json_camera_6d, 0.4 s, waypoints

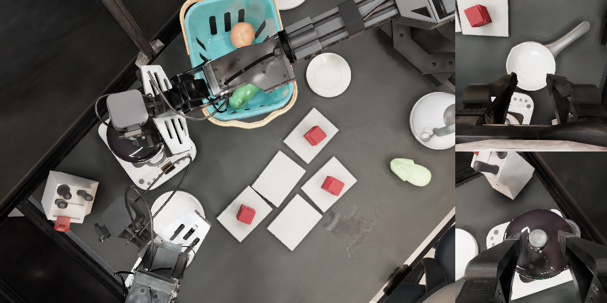R -169 -41 623, -72 29 63, -35 -94 2, 49. L -85 161 619, 0 2 100, -67 74 -2, 47. Camera 781, 1 -2 -100
{"right": {"position": [-0.169, -0.041, 0.623], "rotation": [-0.591, 0.211, -0.779, -0.354, -0.935, 0.016], "gripper": 0.049}, "left": {"position": [-0.085, 0.161, 0.619], "rotation": [0.743, 0.670, -0.013, -0.670, 0.742, -0.016], "gripper": 0.047}}

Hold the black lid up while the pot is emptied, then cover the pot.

{"right": {"position": [-0.178, -0.035, 0.650], "rotation": [-0.588, 0.211, -0.781, -0.357, -0.934, 0.016], "gripper": 0.050}, "left": {"position": [-0.085, 0.161, 0.620], "rotation": [0.743, 0.670, -0.013, -0.670, 0.743, -0.016], "gripper": 0.048}}
